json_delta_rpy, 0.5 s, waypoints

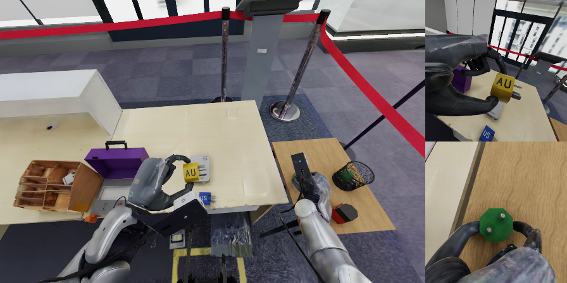R 465 -380 21, 49 13 -86, 26 -97 0, 42, tips 72 92 130, 61 146 131, 38 110 68, 21 117 74, -1 120 70. L 391 35 277, 45 -65 -62, -86 -12 -49, 44, tips 54 -93 137, 44 -153 138, 17 -116 74, -1 -125 83, -22 -128 77. Camera 227 -33 638, 58 1 -82, -3 -100 -3

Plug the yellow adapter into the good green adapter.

{"right": {"position": {"x": -3.0, "y": 13.0, "z": 46.1}, "rotation": {"roll": 2.8, "pitch": -1.5, "yaw": 2.2}, "grip": 0.27, "thumb": {"thumb_x": 0.0, "thumb_y": -0.1, "thumb_z": 0.0}}, "left": {"position": {"x": 0.3, "y": 2.4, "z": -0.8}, "rotation": {"roll": 0.2, "pitch": -0.2, "yaw": 0.5}, "grip": 0.29, "thumb": {"thumb_x": 0.0, "thumb_y": 0.8, "thumb_z": 0.2}, "index": {"index_x": -0.1, "index_y": 0.3, "index_z": -0.1}, "middle": {"middle_x": 0.0, "middle_y": 0.0, "middle_z": -0.1}}}
